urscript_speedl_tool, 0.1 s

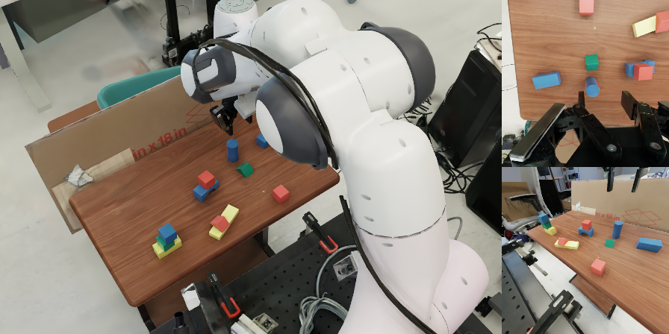R -27 980 836, 0 100 0, -77 1 -64, 54. Camera 1146, 0 81 59, 100 0 0

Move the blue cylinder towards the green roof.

speedl(in_tool([0.000, 0.000, 0.000, 0.00, 0.00, 0.00]), a=5)
rq_move(97)
